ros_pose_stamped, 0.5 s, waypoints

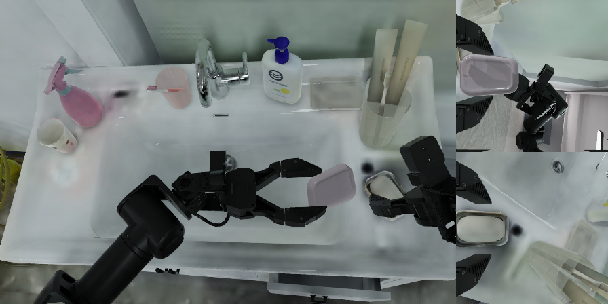R 392 -212 57, 40 23 -89, 50 -87 0, 84. L 354 -57 170, 7 -100 -6, -99 -8 13, 69. Camera 148 6 869, 37 15 -92, 5 -99 -14
right_pose: {position: {x: 0.3923, y: -0.2121, z: 0.0567}, orientation: {x: -0.938, y: -0.251, z: -0.230, w: 0.063}}
right_gripper: {position: 0.0838}
left_pose: {position: {x: 0.3542, y: -0.0573, z: 0.1703}, orientation: {x: 0.563, y: -0.460, z: 0.471, w: 0.499}}
left_gripper: {position: 0.0690}

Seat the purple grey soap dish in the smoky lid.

right_pose: {position: {x: 0.3974, y: -0.2072, z: 0.0225}, orientation: {x: -0.938, y: -0.251, z: -0.231, w: 0.061}}
right_gripper: {position: 0.0845}
left_pose: {position: {x: 0.3543, y: -0.0573, z: 0.1704}, orientation: {x: 0.563, y: -0.460, z: 0.471, w: 0.499}}
left_gripper: {position: 0.0567}
